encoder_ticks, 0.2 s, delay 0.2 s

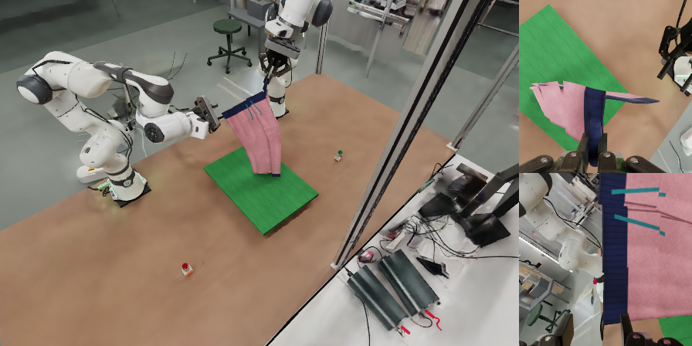R joints 40 -23 -11 -134 69 110 -57, 300 -107 491, -29 88 -38, 73 -5 -68, 46. L joints -11 10 -35 -65 -15 81 -3, 394 80 611, -14 -37 -92, -68 -64 36, 12. Camera 1136 -600 1219, -49 43 -76, 65 76 0
2505,1781,1925,518,2833,3295,1398,46,1925,2160,1645,1311,1879,2968,2016,12

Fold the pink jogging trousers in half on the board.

2535,1832,1944,535,2879,3325,1359,47,1925,2160,1645,1311,1879,2968,2016,0
